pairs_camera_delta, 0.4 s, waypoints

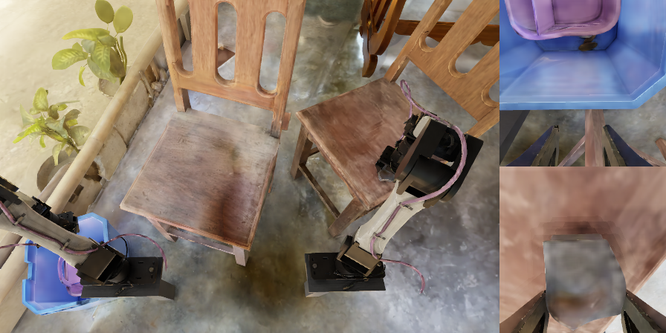R 442 27 935, -1 51 86, 80 51 -30, 49. L -585 234 980, 1 47 88, -26 -85 46, 29. Camera 1367, 0 -47 -88

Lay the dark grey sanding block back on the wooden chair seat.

R: position x=-2 y=+1 z=+6 rotation rx=+0.2 ry=-0.7 rz=+0.3 grip=-5 | L: rotation rx=+0.1 ry=+0.0 rz=+0.0 grip=+1
